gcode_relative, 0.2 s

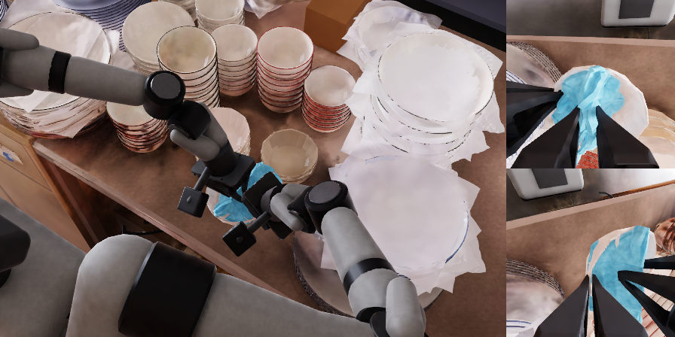R 356 -102 137, 8 42 -91, 20 88 42, 3. L 362 -52 143, 1 -35 -94, 0 94 -35, 17. Camera -39 -335 1066, 43 27 -86, 53 -85 0

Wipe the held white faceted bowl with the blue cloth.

T1 G91 G1 X0.7 Y-0.1 Z0.8 A0.0 B0.0 C0.0 S0.0
T2 G91 G1 X8.8 Y6.0 Z-0.1 A0.0 B0.0 C0.0 S0.0
